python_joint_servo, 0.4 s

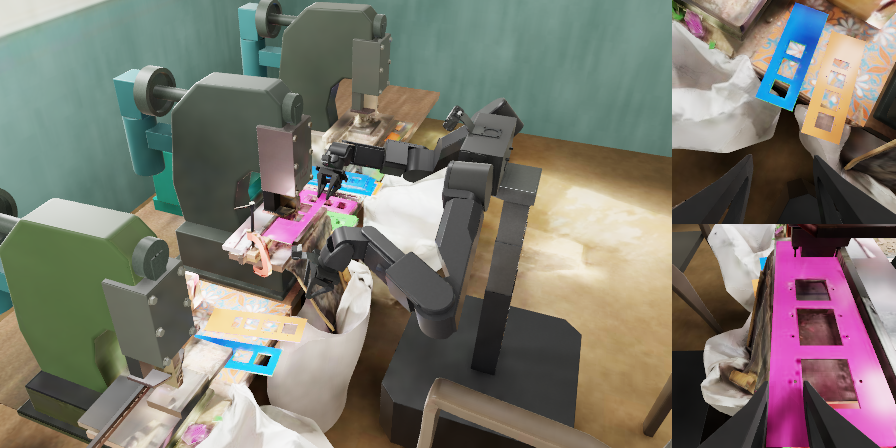R joints -47 14 32 -66 -58 64 61, 495 9 224, 1 83 -55, 100 -1 1, 27. L joints -6 -70 -1 125 62 62 -67, 332 473 245, 48 25 -84, 50 -86 3, 46. Camera -181 1524 1246, 32 -76 -56, -92 -38 0
right.servo_j([-0.818, 0.243, 0.564, -1.152, -1.006, 1.110, 1.064])
right.gripper.move(0.027)
left.servo_j([-0.100, -1.217, -0.012, 2.175, 1.079, 1.080, -1.168])
left.gripper.move(0.046)

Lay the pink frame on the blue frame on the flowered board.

right.servo_j([-0.687, 0.345, 0.563, -1.432, -1.094, 1.012, 1.135])
right.gripper.move(0.000)
left.servo_j([-0.064, -1.102, -0.001, 2.227, 1.082, 1.174, -1.148])
left.gripper.move(0.048)
